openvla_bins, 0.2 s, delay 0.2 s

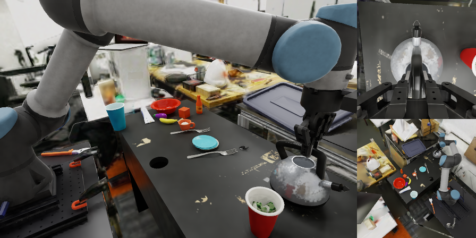R 317 69 486, 8 90 43, -85 28 -44, 17. Camera 462, -9 -90 -43

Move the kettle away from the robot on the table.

123 107 140 128 128 128 1
